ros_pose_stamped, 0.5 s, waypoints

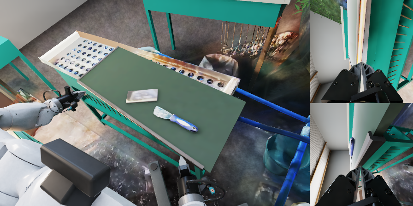R 266 -22 60, 76 58 -29, -23 -18 -96, 0. L 388 615 63, 92 -4 -38, -38 1 -92, 0. Camera 66 -187 744, 45 44 -78, 47 -85 -21
right_pose: {position: {x: 0.2662, y: -0.0219, z: 0.0598}, orientation: {x: -0.721, y: 0.357, z: -0.263, w: 0.533}}
right_gripper: {position: 0.0000}
left_pose: {position: {x: 0.3883, y: 0.6155, z: 0.0627}, orientation: {x: -0.577, y: 0.599, z: -0.402, w: 0.384}}
left_gripper: {position: 0.0000}

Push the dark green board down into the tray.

right_pose: {position: {x: 0.3105, y: -0.0275, z: 0.0593}, orientation: {x: -0.720, y: 0.356, z: -0.266, w: 0.533}}
left_pose: {position: {x: 0.4062, y: 0.6138, z: 0.0632}, orientation: {x: -0.575, y: 0.598, z: -0.402, w: 0.386}}
